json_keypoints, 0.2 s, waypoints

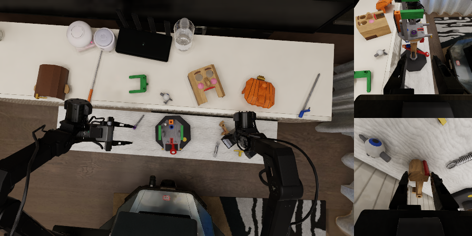R 373 -266 -74, 5 3 -100, -67 74 -1, 36. L 352 116 148, 1 -92 -39, -100 -1 1, 46. Camera 384 -34 870, 5 1 -100, 8 -100 -1
{"right": {"points": [367.5, -270.2, 45.4, 391.9, -287.1, -74.2, 354.3, -245.7, -74.6]}, "left": {"points": [351.2, 226.3, 195.6, 318.9, 115.7, 148.6, 384.8, 116.4, 147.9]}}

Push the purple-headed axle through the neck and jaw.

{"right": {"points": [367.9, -267.4, 67.8, 380.1, -272.1, -51.9, 366.7, -257.3, -52.1]}, "left": {"points": [349.9, 220.7, 175.4, 321.4, 112.4, 121.0, 387.3, 117.4, 116.9]}}
